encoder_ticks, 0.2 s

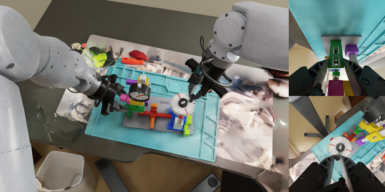R joints 28 -78 -57 -72 60 -23 63, 430 -54 182, -24 25 -94, 69 72 1, 12. L joints -26 -71 92 -88 85 36 36, 416 145 90, 2 -64 -77, 100 3 0, 36. Camera 83 40 790, 47 7 -88, 16 -99 0
2368,1158,1397,1224,2732,1786,2769,12,1748,1238,3093,1050,3018,2459,2452,36

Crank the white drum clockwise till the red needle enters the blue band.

2378,1165,1394,1203,2728,1790,2761,0,1748,1238,3093,1050,3018,2459,2452,0
